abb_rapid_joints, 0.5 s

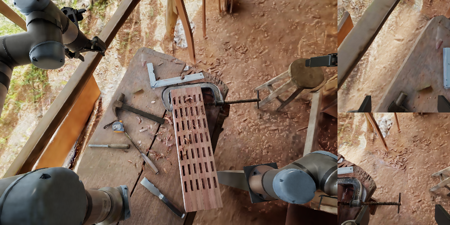R joints -73 -53 -112 -77 82 16, 369 -464 425, 48 0 -88, -2 -100 -2, 88. L joints -84 -98 -93 -71 83 1, 597 295 263, 15 -11 -98, 6 -99 12, 88. Camera 113 40 897, 30 -4 -95, -13 -99 0
T_ROB_R: MoveAbsJ [-73.0,-52.8,-111.9,-77.5,82.2,16.4], vmax, fine, tool0;
T_ROB_R: g_MoveTo 87.6;
T_ROB_L: MoveAbsJ [-83.8,-98.5,-93.0,-70.7,82.6,1.3], vmax, fine, tool0;
T_ROB_L: g_MoveTo 87.6;

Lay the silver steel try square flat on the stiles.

T_ROB_L: MoveAbsJ [-100.5,-117.5,-85.8,-64.5,87.9,-15.9], vmax, fine, tool0;
